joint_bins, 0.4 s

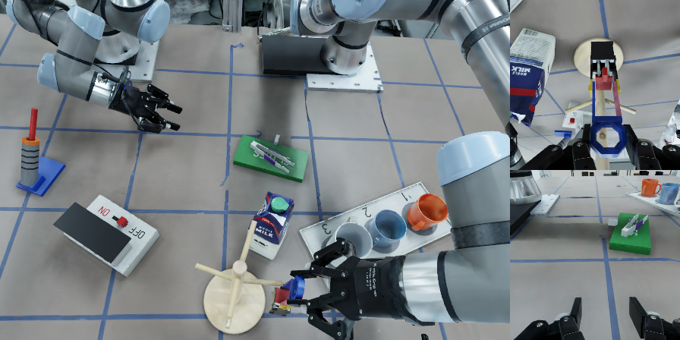R joints 63 -84 152 -120 -39 -136, 299 -144 51, 1 87 -50, 100 -1 0, 56. L joints -87 -138 -41 -102 50 -71, 781 109 246, -13 -66 -74, 98 -20 0, 39. Camera 881 -1 772, -51 8 -86, 2 100 8

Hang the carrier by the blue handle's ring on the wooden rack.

128 128 128 128 128 128 161 121 135 115 148 141 111 0
